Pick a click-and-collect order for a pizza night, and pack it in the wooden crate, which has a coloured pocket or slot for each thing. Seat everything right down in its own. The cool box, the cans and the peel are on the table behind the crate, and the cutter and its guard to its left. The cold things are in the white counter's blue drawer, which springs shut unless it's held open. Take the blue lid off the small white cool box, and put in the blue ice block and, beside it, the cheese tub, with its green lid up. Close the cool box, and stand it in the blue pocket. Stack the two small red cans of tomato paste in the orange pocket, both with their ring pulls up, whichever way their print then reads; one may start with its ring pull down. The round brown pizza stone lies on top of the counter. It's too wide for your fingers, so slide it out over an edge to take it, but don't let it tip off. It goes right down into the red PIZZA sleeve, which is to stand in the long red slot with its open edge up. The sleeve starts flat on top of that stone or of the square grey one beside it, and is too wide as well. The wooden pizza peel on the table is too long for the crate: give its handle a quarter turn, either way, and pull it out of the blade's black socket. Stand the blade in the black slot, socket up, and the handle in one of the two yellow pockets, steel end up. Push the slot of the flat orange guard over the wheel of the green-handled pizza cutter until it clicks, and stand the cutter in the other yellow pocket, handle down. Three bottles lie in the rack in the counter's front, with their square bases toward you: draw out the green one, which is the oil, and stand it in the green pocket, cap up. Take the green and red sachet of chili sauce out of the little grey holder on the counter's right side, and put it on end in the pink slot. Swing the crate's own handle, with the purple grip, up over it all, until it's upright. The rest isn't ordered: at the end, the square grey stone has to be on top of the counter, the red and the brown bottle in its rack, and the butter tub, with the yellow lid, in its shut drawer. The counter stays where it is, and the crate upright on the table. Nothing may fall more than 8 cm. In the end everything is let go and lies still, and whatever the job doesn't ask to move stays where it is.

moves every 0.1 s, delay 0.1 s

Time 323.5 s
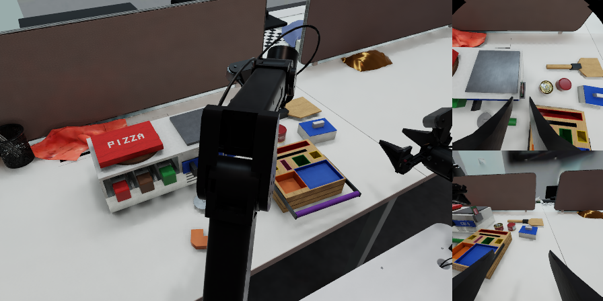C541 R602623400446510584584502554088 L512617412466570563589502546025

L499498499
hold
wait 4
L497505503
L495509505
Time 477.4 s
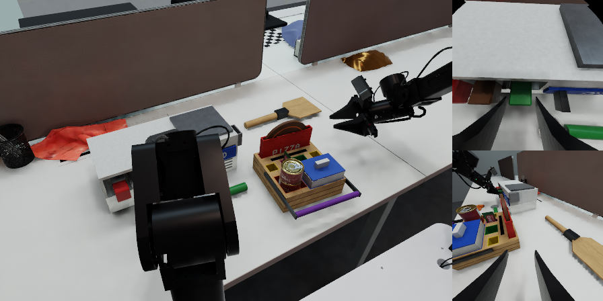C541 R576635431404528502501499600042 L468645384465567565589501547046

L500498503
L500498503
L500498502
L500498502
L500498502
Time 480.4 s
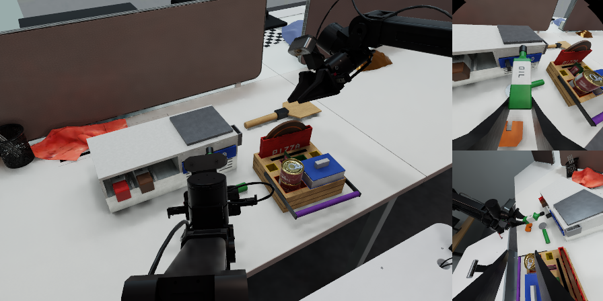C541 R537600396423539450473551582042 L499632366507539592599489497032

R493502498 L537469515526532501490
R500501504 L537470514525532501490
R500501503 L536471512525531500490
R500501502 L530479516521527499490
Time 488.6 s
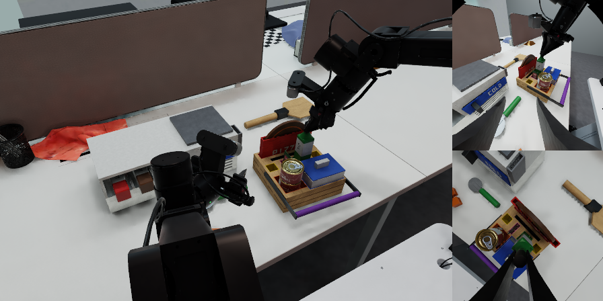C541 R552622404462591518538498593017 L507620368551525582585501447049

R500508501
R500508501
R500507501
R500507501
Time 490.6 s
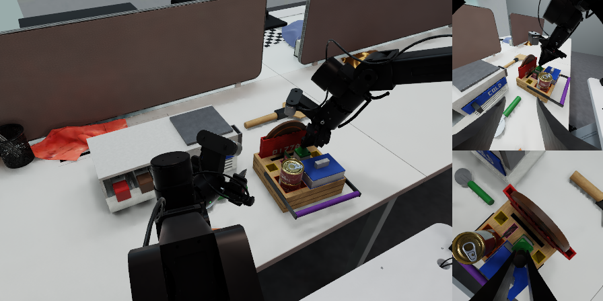C541 R552633404461590518538498592017 L507620368551525582585501447049

R501502500
R501502500
R501502500
hold
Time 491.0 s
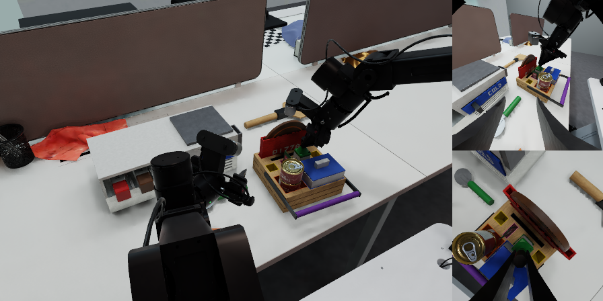C541 R552633404461590518538498592017 L507620368551525582585501447049

R500502500500500500517
R500502500500500500517
R501501500500500499513
hold
hold
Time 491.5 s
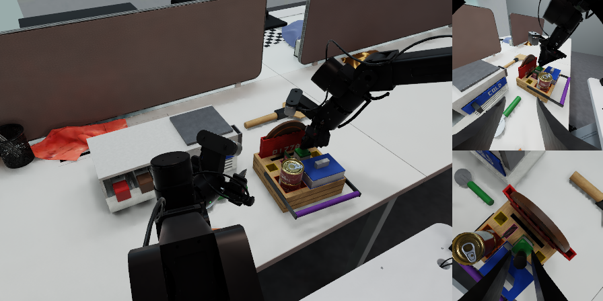C541 R552634404461590519538498592032 L507620368551525582585501447049

hold
hold
R502493499
R503485498
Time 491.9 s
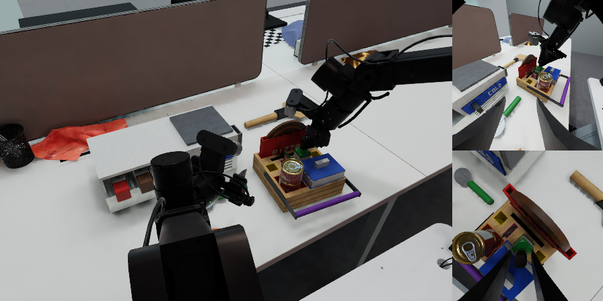C541 R552633404461590518538498592033 L507620368551525582585501447049

R505473500500499500500
R506463503502497500500
R502467521505492500500
R498476536508487499500
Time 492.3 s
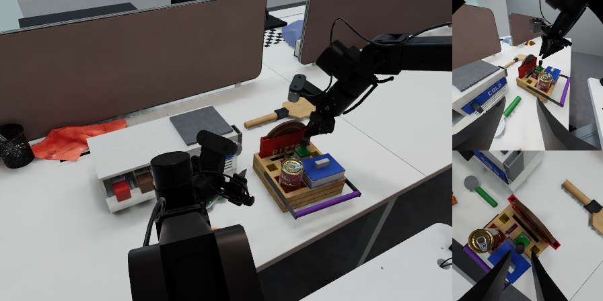C541 R552620408460589520535495594033 L507620368551525582585501447049

R495489546509485498500
R494496548510483498500
R492498549510483499500
R492498550510483499500
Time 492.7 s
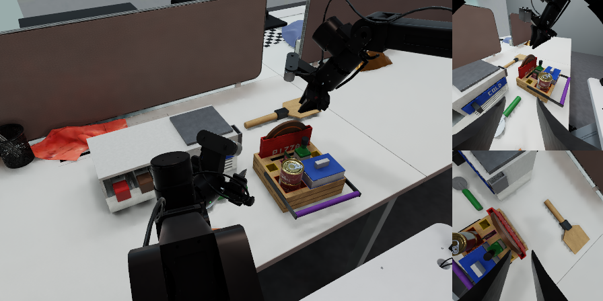C541 R550618425458587524520484597033 L507620368551525582585501447049

R492500549510483499500
R492501549509483499500
R492506546509482499500
R492511543510482499500
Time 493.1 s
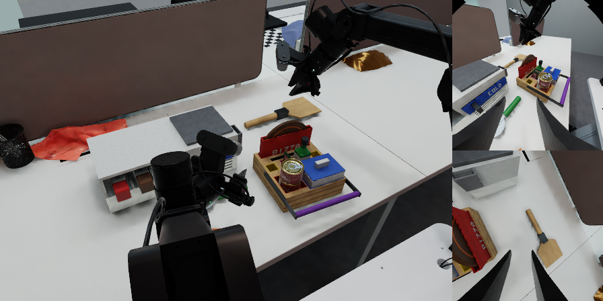C541 R547618447453585526501471596033 L507620368551525582585501447049

R493519537510482499500
R493525533511482500500
R494531524510483500500
R494533519510484501500
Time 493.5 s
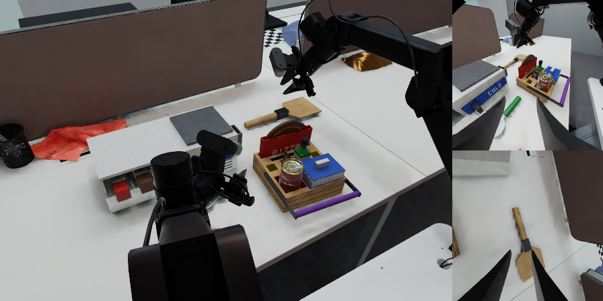C541 R545627461450582526481460590033 L507620368551525582585501447049

R494535512510485501500
R494537509509486502500
R495537509509487502500
R495537509509487502500
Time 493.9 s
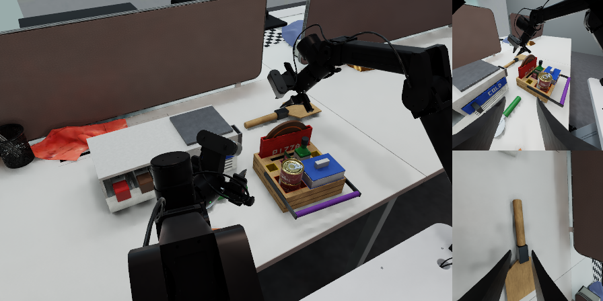C541 R544642465445580525466451580033 L507620368551525582585501447049

R496522506507492502500
R497506502503496502500
R496495501502498502500
R497495500
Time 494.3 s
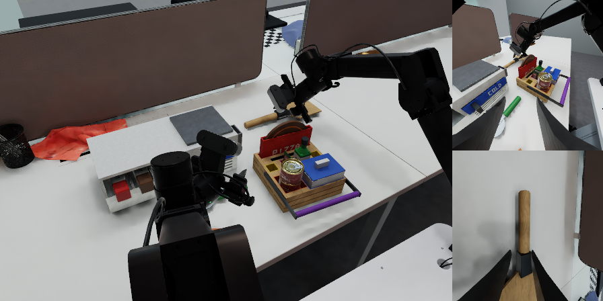C541 R544651467443578525460447574033 L507620368551525582585501447049

R498495500
R498495500
R498496500
R498497500
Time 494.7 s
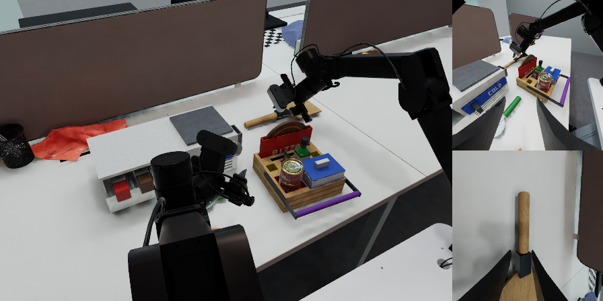C541 R543650467442578525459446574033 L507620368551525582585501447049

R499498500
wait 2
R495503502498500499500
R490508505496500499500
R494512502496501498500
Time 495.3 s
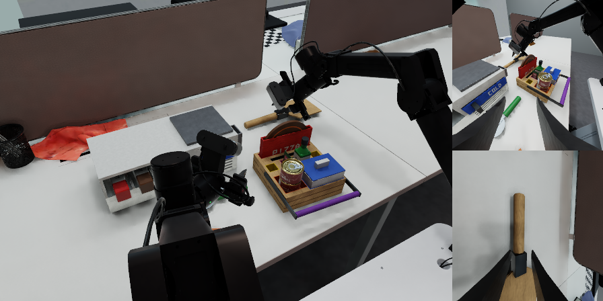C541 R541648470441576526460444573033 L507620368551525582585501447049

R496518496495501497500
R495515499497501498500
R495514502497501498500
R499513501497501498500
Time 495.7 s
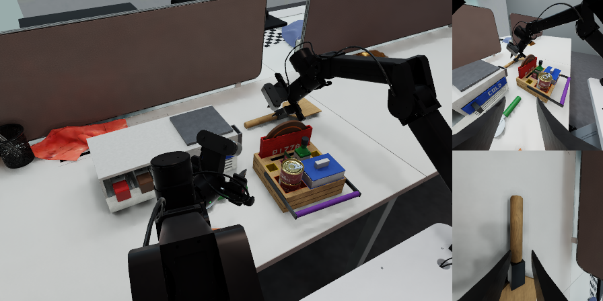C541 R538652470442578524459447574033 L507620368551525582585501447049

R500512499498501498500
R498512500
R496513501
R497514501
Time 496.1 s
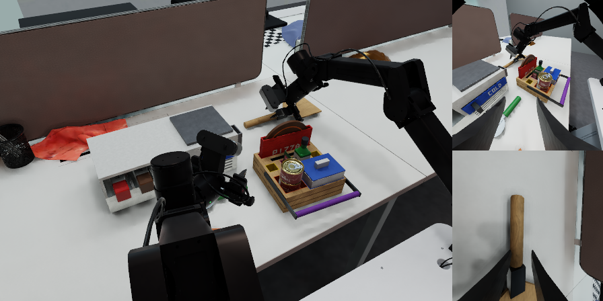C541 R538654470442578523459448575033 L507620368551525582585501447049

R498512501
R499509501
R501507500
R501506500
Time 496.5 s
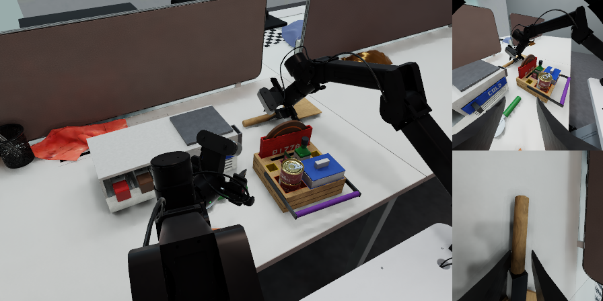C541 R536656470442578523459448575033 L507620368551525582585501447049

R501506500
R502506500
R502506500
R501506500
R501504500
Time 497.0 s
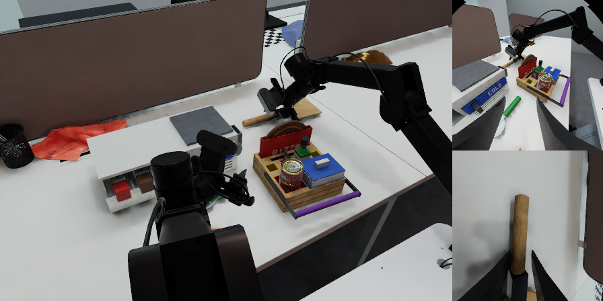C541 R537656470443579523459448575033 L507620368551525582585501447049

R500502500
hold
hold
R501501499499500500467
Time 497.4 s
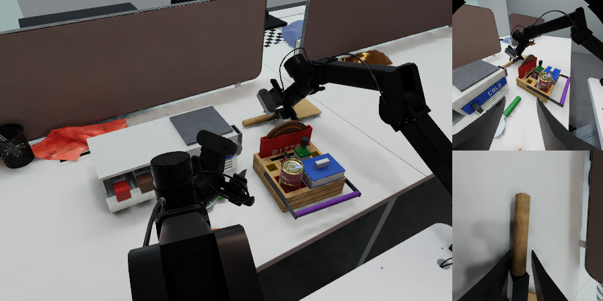C541 R537657470443579523459449575033 L507620368551525582585501447049

R500501499499500500467
R500500500500500500478
R500500500500500500478
R500500500500500500478
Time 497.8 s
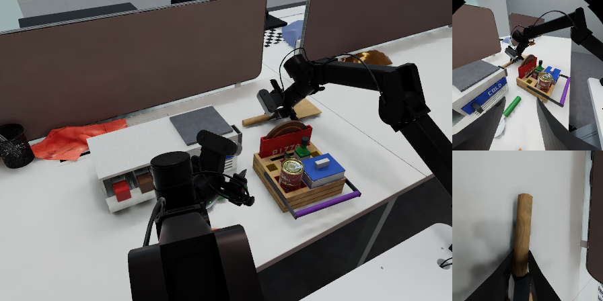C541 R537657470443579523459449576023 L507620368551525582585501447049

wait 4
R502494497499501500490 L504494502491500493500
R503487493497501500490 L508489504482499485500
R504475485494503501490 L513483507470498476500
R503464478493504503490 L517482507462497471500
R501454468490507506490 L519482506458497468500
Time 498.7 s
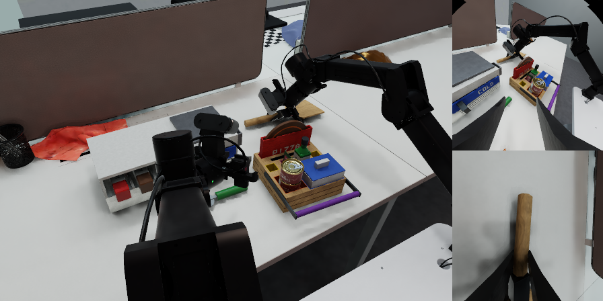C541 R539654466445581519461455580023 L511613371556533576582472451049

R500452459487509508490 L519483505457497467500
R502455452483511507490 L520482505456497467500
R503457449482512507490 L520480504457497467500
R505457447479513507490 L520479503457497467500
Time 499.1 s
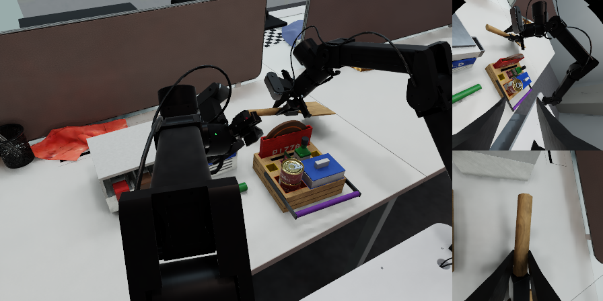C541 R540639451442581512474468591023 L518605375570543558562424482049

R505457446478514507490 L520478504457498467500
R505457445473516507490 L521476504457498467500
R505458443469518506490 L520475504457498467500
R504461448462522505490 L520474505458498467500
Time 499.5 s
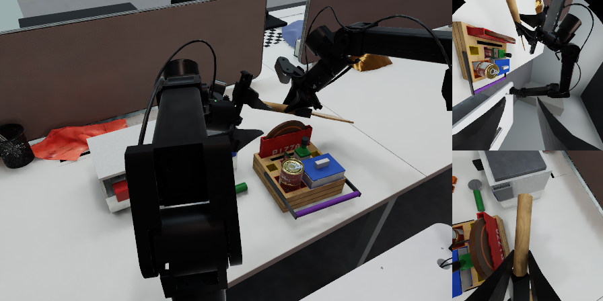C541 R543624430438579500494495600023 L526596378584536539526408529049

R504464452457524504490 L519473506458498467500
R503468459455525502490 L520471507458498467500
R503469463455525501490 L520469509458498467500
R503471468455524499490 L527476510468499475500
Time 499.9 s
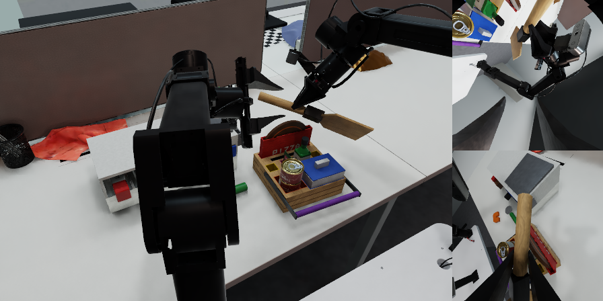C541 R544612414434573481524544586023 L533587382594516529489433573049

R503472470454523498490 L534479511479499483500
R503474472454522495490 L523486507490499491500
R502474473454521494490 L507494505495498496500
R502474474453519493490 L497500504497498499500
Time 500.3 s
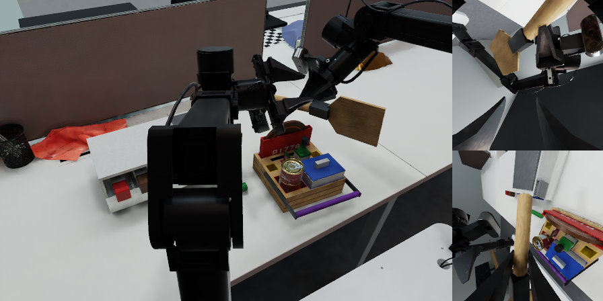C541 R545605404430562464549578540023 L543580384596504526478454586049

R502475476452518492490 L498501503
R503476478452517490490 L499501502
R502477479452516489490 L499500502
R503481481457514488490 L499500502
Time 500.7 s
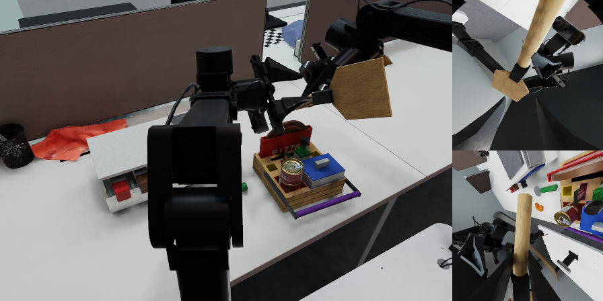C541 R546598396427547450563575480023 L543581385596504527477456587049

R503484483462512489490
R502488489476507494490
R500490494489503499490
R500492496496501502490
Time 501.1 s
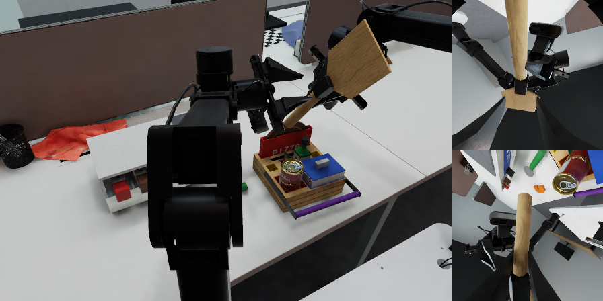C541 R547595391426538444567552447023 L543581385596504527477456587049

R500492497497500503490
R500492497498500503490
R500492497498500503490
R500494498498500503490
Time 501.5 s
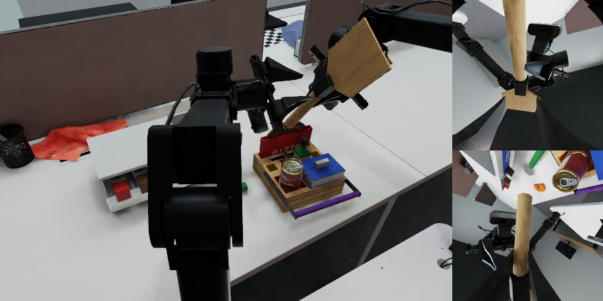C541 R547594391425536444566552446023 L543581385596504527477456587049

R500497499
hold
hold
hold
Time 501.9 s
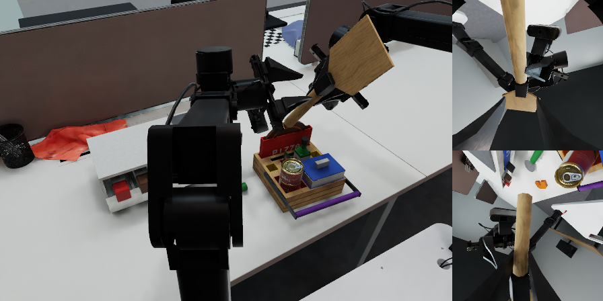C541 R547593390425534444565552445023 L543581385596504527477456587049

L508501501503497501500
L514502502506495501500
L517501501507494501500
L509497500506496500500
L507495501504498500500
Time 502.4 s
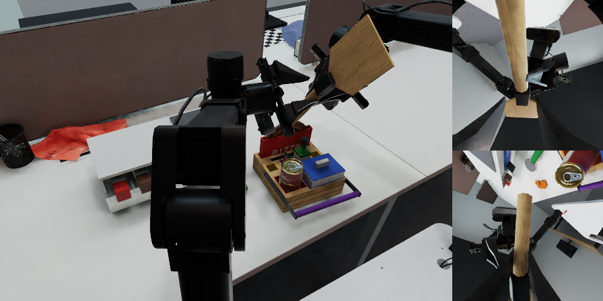C541 R547593390425534444565552445023 L548582386594504533473452583049

L507497502
L508498502
L508498502
L508498503
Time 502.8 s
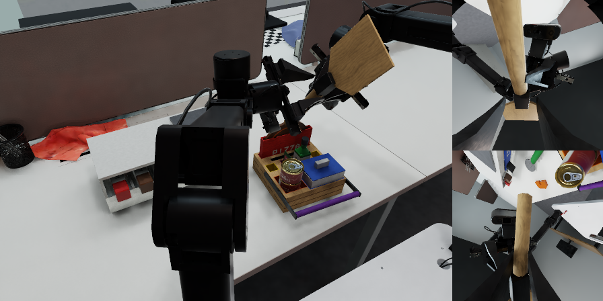C541 R547593390425534444565552445023 L550582387594504534472451582049

L508498502
L506499502
L504499501
L502498500
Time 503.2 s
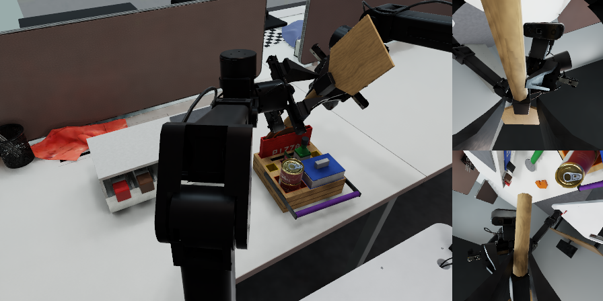C541 R547593390425534444565552445023 L552582388594504534472451583049

L501498500
L501498500
L501498500
L501498499
hold
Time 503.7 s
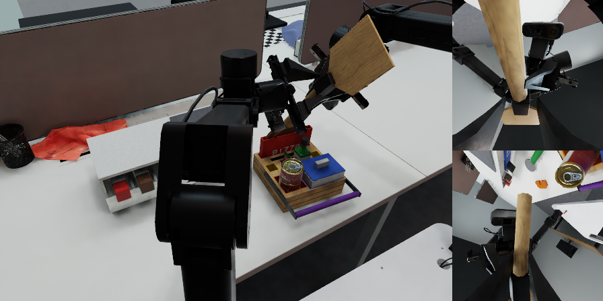C541 R547593390425534444565552445023 L552582388594504534472450582049

hold
hold
L500499500500500500460
L500500500500500500460
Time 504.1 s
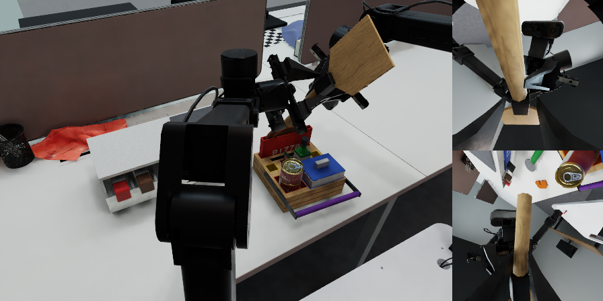C541 R547593390425534444565552445023 L553582388594504534472450582043

L500500500500500500465
L500500500500500500475
L500500500500500500475
L500500500500500500475
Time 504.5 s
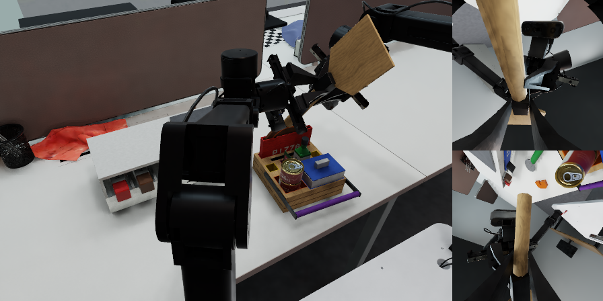C541 R547593390425534444565552445022 L552582388594504534472450582026

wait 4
R500500500499504502490 L500500500502495497490
R500500500497509504490 L500499500504489495490
R498498502496512505490 L499497502506485493490
R497495503496512506490 L497495503506484493490
R496496504496512506490 L497495504506484492490
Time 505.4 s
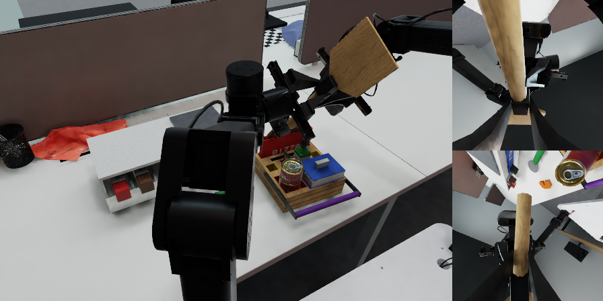C541 R548594390417529453555552434022 L553583387588495547458448574026

R496496504496512506490 L496495504506484492490
R496496505497513506490 L496495504506483492490
R496496505497513506490 L496495503506483493490
R495496506497513506490 L495495504507483493490
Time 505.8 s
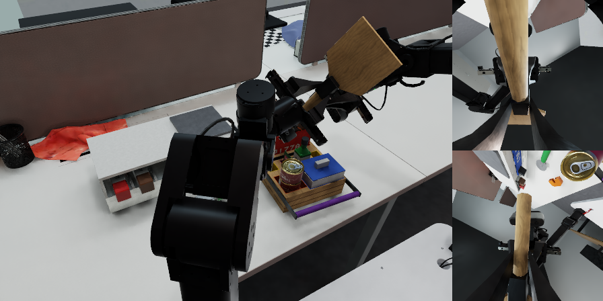C541 R548594390409521463542551425022 L554583388579486560443448563026

R495496505496513505490 L494495503507483493490
R495496505496514505490 L495495503508483493490
R496496506496514505490 L495495503508483493490
R496497506496514505490 L495496503508483493490
